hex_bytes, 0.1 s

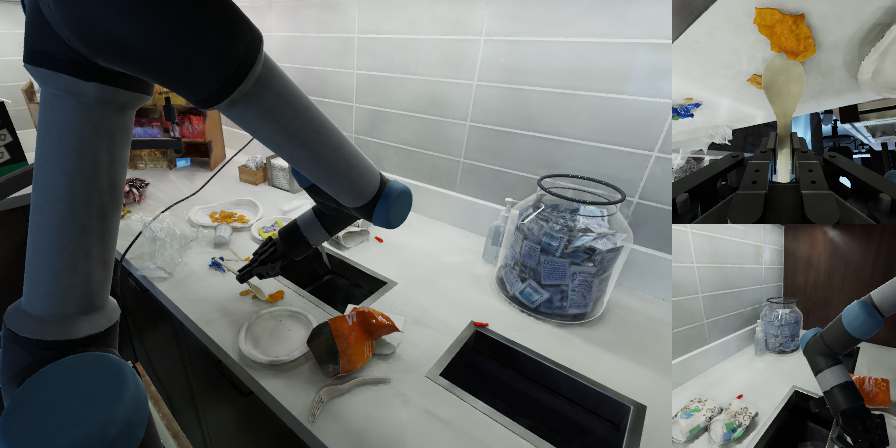R -187 456 643, -83 54 -16, 19 0 -98, 11. Camera 527, 0 47 89, 100 0 0

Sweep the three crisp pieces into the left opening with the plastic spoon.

82C7FC7C0800800800FFF
